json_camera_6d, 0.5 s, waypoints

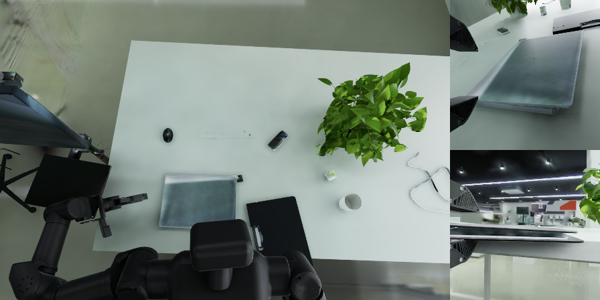R 258 518 1229, -16 -92 35, 0 36 93, 33. L -360 209 1212, 78 -9 62, -58 27 77, 60. Camera 1343, 1 -36 -93
{"right": {"position": [0.258, 0.518, 1.229], "rotation": [0.987, -0.152, 0.055, 0.003, 0.357, 0.934], "gripper": 0.033}, "left": {"position": [-0.360, 0.209, 1.212], "rotation": [0.239, 0.958, -0.160, -0.580, 0.273, 0.767], "gripper": 0.060}}

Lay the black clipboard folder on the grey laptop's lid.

{"right": {"position": [0.258, 0.520, 1.229], "rotation": [0.986, -0.157, 0.061, -0.001, 0.359, 0.933], "gripper": 0.000}, "left": {"position": [-0.360, 0.209, 1.212], "rotation": [0.239, 0.957, -0.162, -0.583, 0.275, 0.764], "gripper": 0.060}}
